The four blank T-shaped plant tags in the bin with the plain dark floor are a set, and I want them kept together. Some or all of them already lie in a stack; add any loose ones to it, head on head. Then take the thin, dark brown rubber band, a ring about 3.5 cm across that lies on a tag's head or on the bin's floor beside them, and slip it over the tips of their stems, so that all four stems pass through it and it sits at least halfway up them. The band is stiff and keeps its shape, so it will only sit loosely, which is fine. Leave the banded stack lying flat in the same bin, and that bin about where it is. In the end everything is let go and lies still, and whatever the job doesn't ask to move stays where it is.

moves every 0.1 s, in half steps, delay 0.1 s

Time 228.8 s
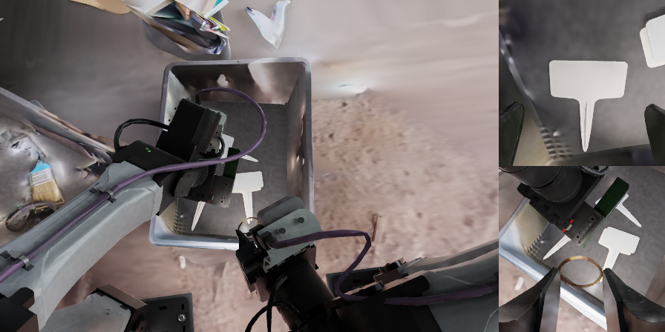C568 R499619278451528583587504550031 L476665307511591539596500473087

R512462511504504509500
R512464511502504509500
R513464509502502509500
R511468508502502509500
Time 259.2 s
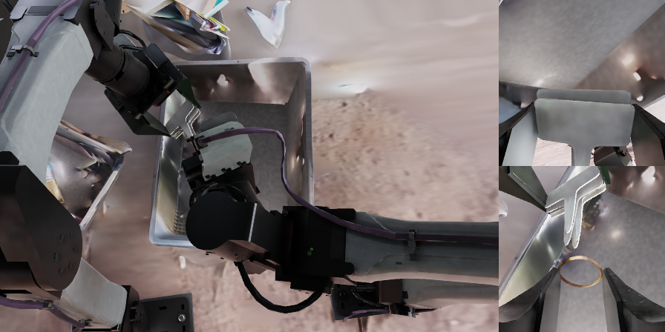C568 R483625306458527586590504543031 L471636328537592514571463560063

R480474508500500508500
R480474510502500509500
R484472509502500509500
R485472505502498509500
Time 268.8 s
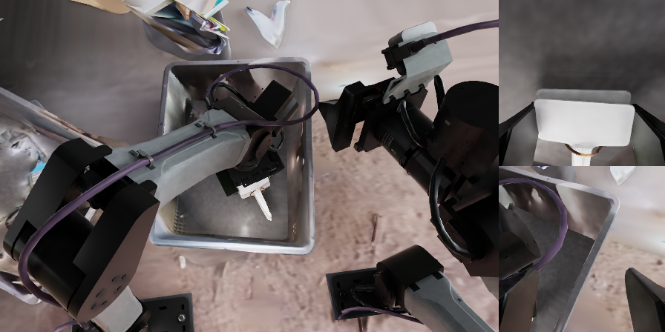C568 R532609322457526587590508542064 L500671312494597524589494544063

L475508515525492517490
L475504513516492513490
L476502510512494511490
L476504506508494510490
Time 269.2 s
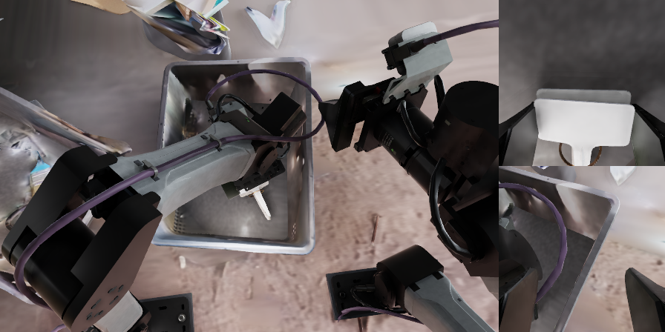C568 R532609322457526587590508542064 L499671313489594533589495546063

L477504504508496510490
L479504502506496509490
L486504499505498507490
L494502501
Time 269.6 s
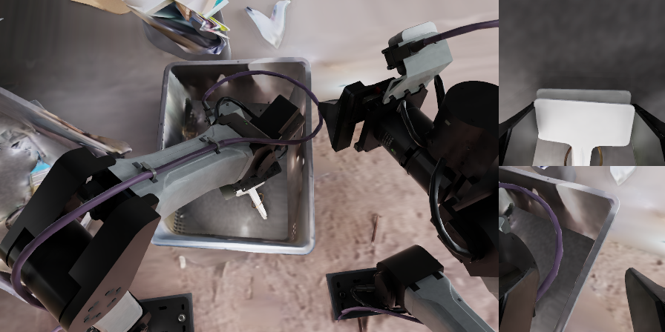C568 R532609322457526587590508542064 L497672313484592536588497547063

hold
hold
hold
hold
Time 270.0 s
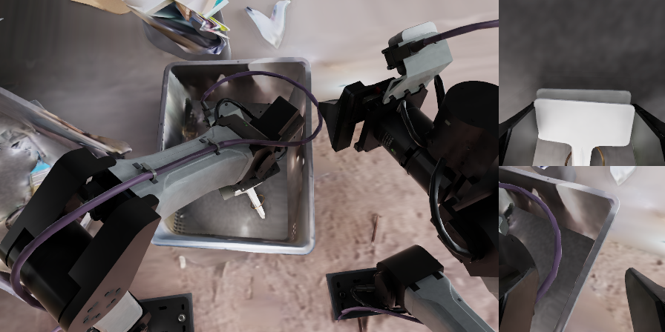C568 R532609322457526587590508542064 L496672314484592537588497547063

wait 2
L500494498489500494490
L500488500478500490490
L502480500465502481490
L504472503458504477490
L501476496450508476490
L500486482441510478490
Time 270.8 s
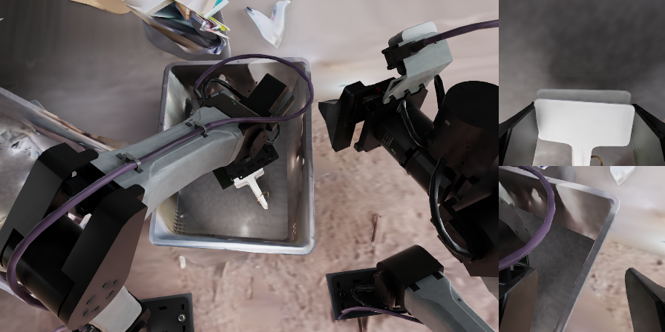C568 R532609322457526587590508542064 L497667317493595529586492550063

L499494473435512477490
L498492469433512477490
L500488467434512475490
L500484467434512473490
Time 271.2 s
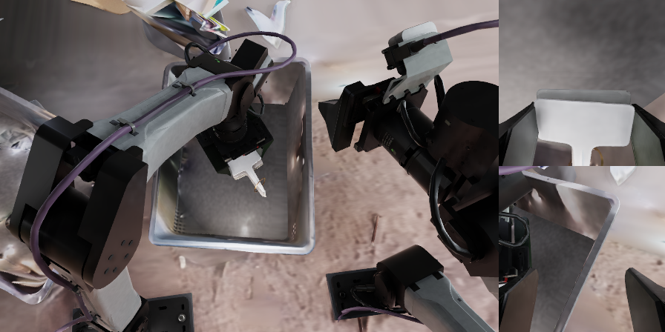C568 R532609322457526587590508542064 L496664319503600508586494550063

L500482467434512471490
L499482465434510471490
L501482465436510471490
L501482464440508472490
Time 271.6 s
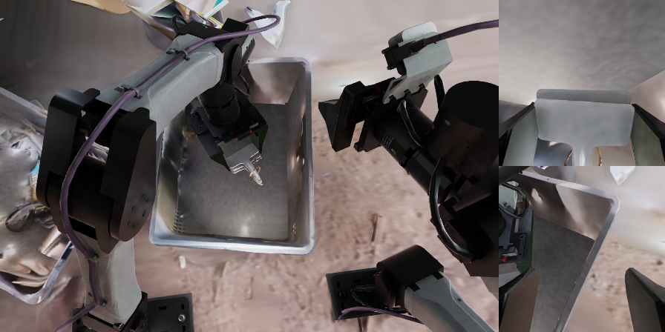C568 R532609322457526587590508542064 L496661320514598485587495549063

L501486464451506478490
L501488464462504484490
L502490468472504488490
L503494474477502491490
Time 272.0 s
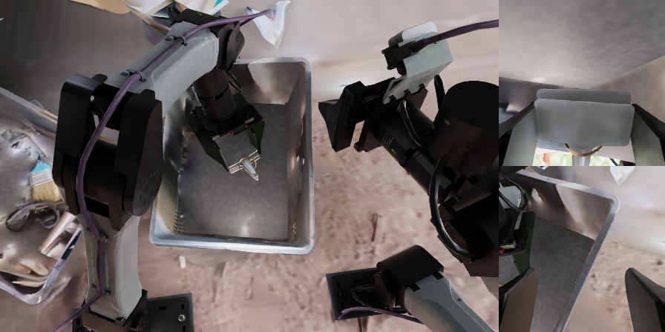C568 R532609322457526587590508542064 L496660318520594471588496547063

L504496480479500492490
L503498482479500492490
L501500484483500495490
L499500485486500497490
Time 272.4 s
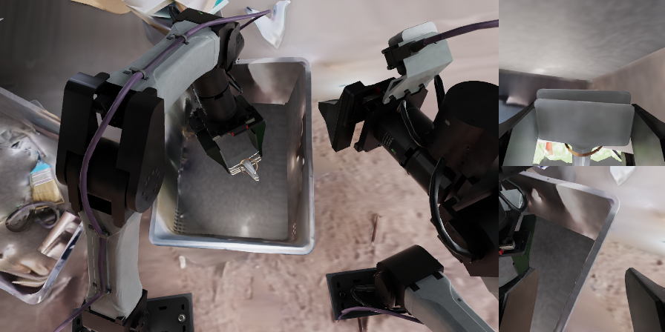C568 R532609322457526587590508542064 L496660317522592466588496547063

L498496489492500498490
L499496496
hold
hold
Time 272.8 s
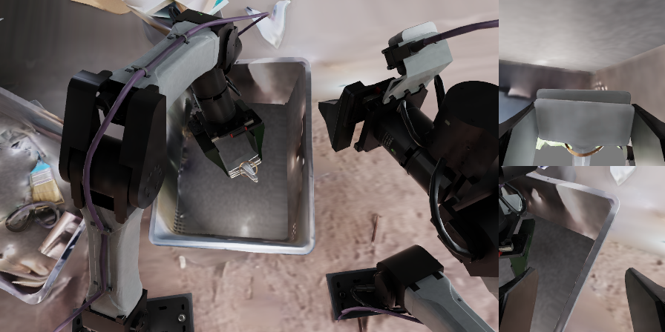C568 R532609322457526587590508542064 L496659315524589462588497547063

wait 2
L499518514517498507490
L497536528531496516490
L497546528546496523490
L497540528558494528490
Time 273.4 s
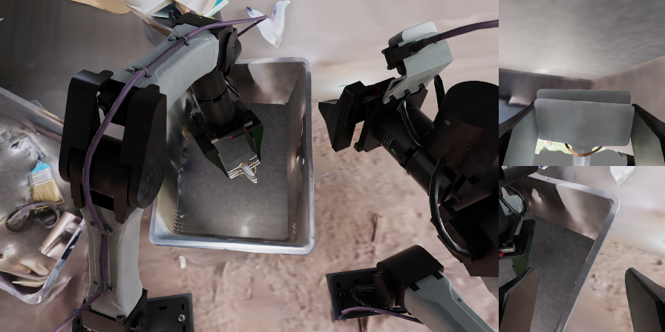C568 R532609322457526587590508542064 L495663316521591464588498547063

L505524527568496528490
L509514536574494527490
L506512542572492526490
L501514547570490526490
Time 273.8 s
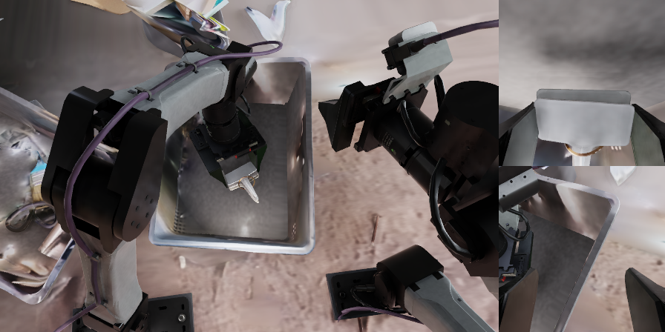C568 R532609322457526587590508542064 L495669313508598484589500546063

L498510553571490524490
L496502554571490524490
L497492558571490522490
L498484563571490520490
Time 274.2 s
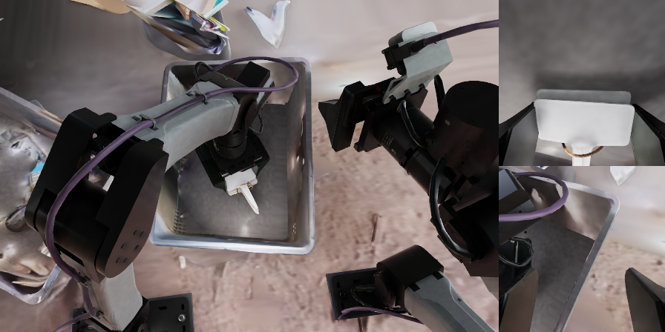C568 R532609322457526587590508542064 L494673313494600506589503545063

L499486557562492514490
L499486547553492510490
L500488541546492507490
L501488539540492506490
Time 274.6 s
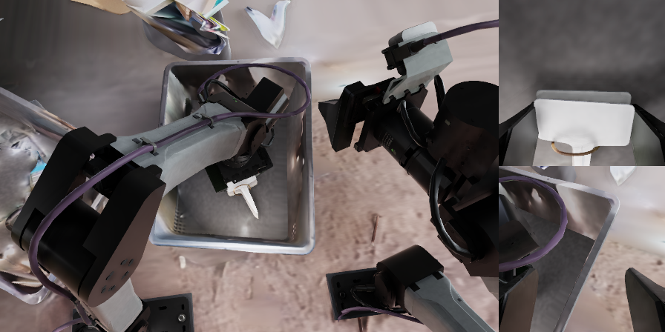C568 R532609322457526587590508542064 L494673313487597521590502544063

L500490541534492503490
L500490541530490502490
L501490539529490499490
L501490539529490499490
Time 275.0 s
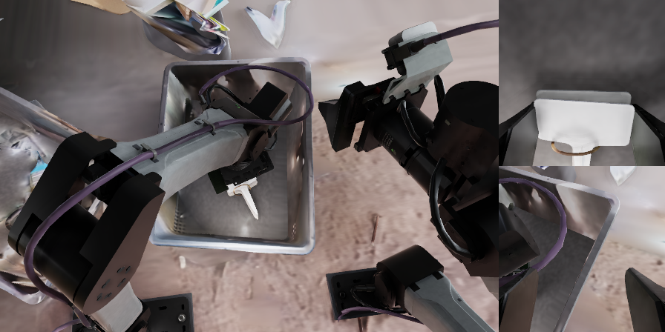C568 R532609322457526587590508542064 L494673313486596525590502544063

L501490539529490499490
L501490539529490499490
L501490539529490499490
L501490539529490499490
L500492531525492499490
L499492524520494500490
L500494518516496499490
L499494514515498499490
L498496508511500498490
L500496508511500496490
L500494510515500495490
L502492513520500494490
L502492513519500496490
L502492513517500495490
L502492513515500497490
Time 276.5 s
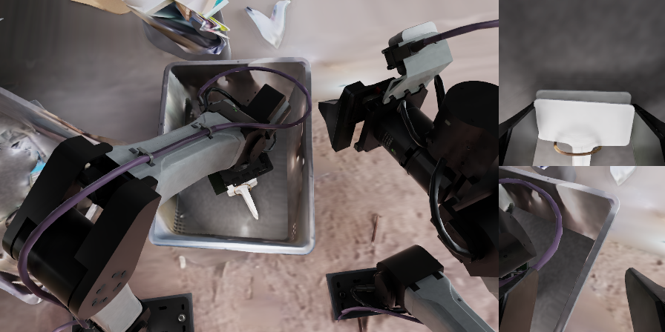C568 R532609322457526587590508542064 L494673313487596526590500544063

L500492512515500497490
L502492513515500497490
L502492513515500497490
L502492513515500499490
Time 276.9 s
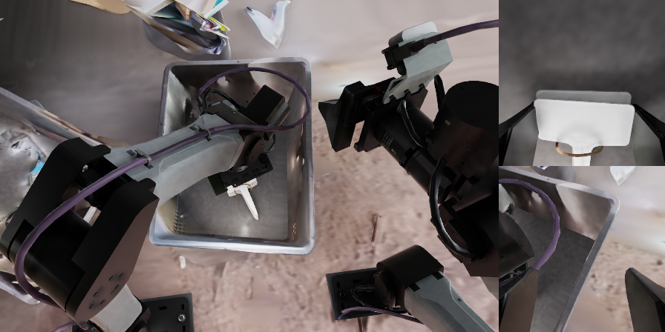C568 R532609322457526587590508542064 L494673313488595528590498544063

L499492514512500500490
L499492514510498502490
L500494512506500501490
L502494509
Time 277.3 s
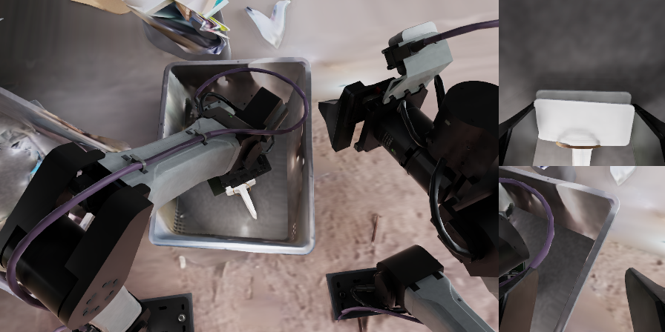C568 R532609322457526587590508542064 L493673314487594531590498544063

L505494505
L504496503
L504496501
L504496501
L504496501
L504496501
L504498501
L504498501
L504498501
L504498501
L504498501
L504498501
L504498501
L504498501
L504498501500500498523
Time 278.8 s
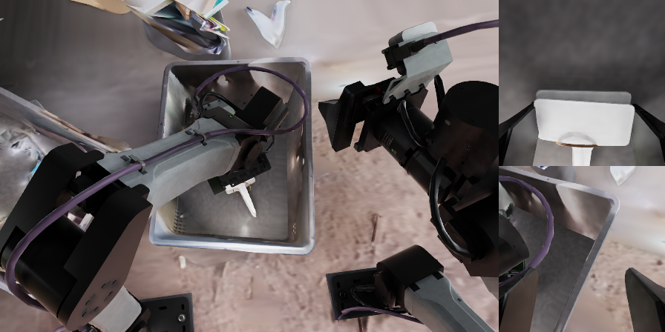C568 R532609322457526587590508542064 L493673315487594532590498544063

L504498501500500498523
L504498501500500500521
hold
hold
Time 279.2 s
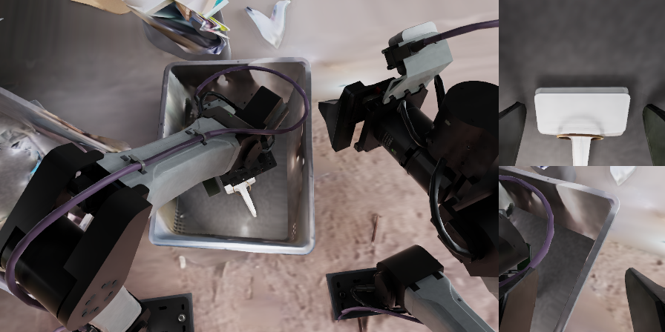C568 R532609322457526587590508542064 L493672315488594532590497544084

hold
L498502498
L498484498
L498466500502498500500
L496430499506498503500
L495404495507498505500
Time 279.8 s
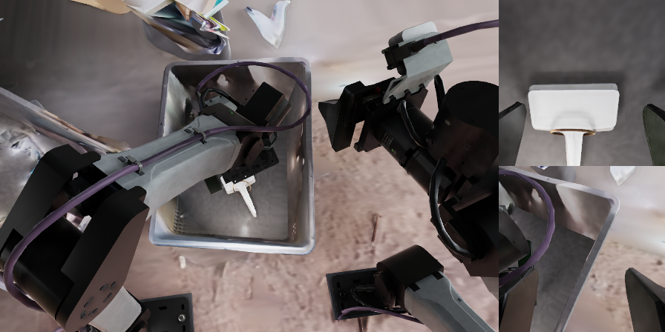C568 R532609322457526587590508542064 L495668316489593534590494543084

L489380492510498510500
L480372490511496516500
L470388486511492518500
L467404483508492520500
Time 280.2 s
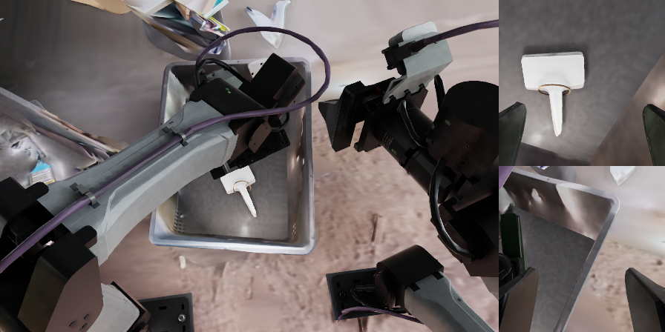C568 R532609322457526587590508542064 L498649318492590543591489540084

L463450483502490521500
L466480485499492518500
L468502488497492516500
L475506493498494512500
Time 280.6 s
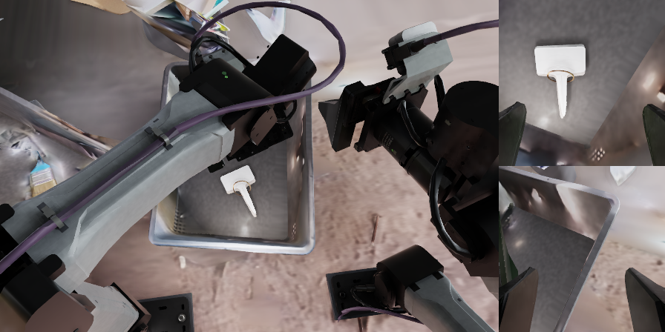C568 R532609322457526587590508542064 L496639317487588545591492541084

L480504496498494510500
L482504499500494508500
L486504499501494506500
L490504500
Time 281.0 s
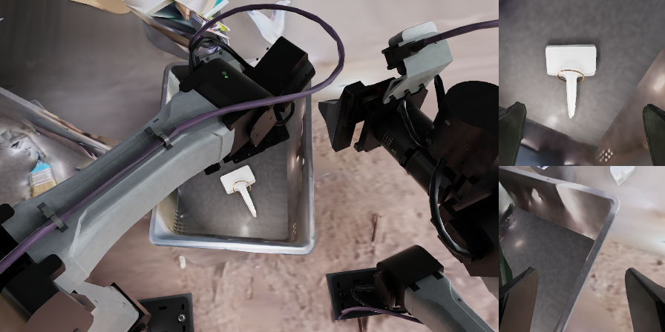C568 R532609322457526587590508542064 L494639316484588544590495542084

L494504499
L496504499
L498504498
L498504498
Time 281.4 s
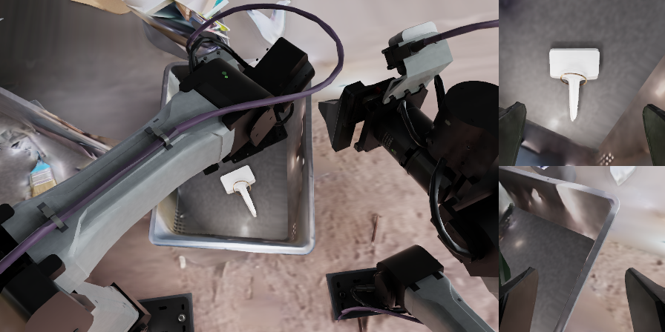C568 R532609322457526587590508542064 L494639316482588545590496544084

L498504498
L498504498
L498504498
L498504498
L498504498
L498504498
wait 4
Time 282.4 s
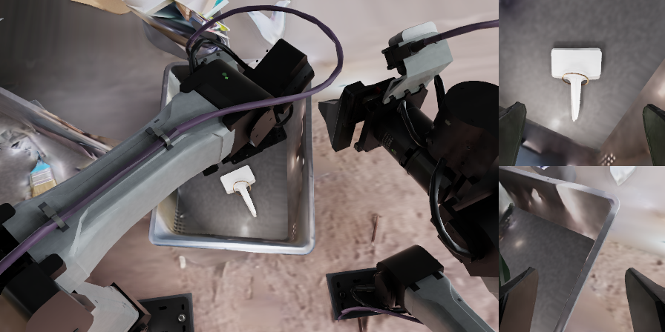C568 R532609322457526587590508542064 L493640316482588544590496544084

hold
hold
hold
hold
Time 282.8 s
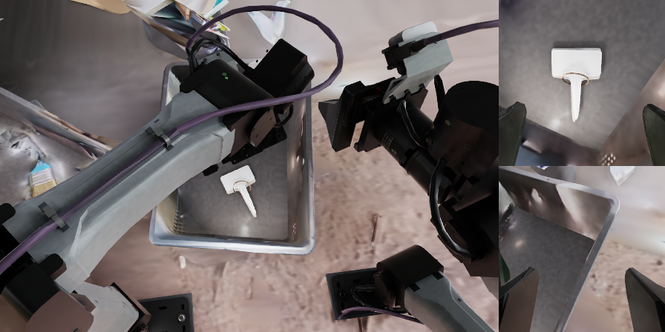C568 R532609322457526587590508542064 L493640316482588544590496544084

hold
hold
hold
hold
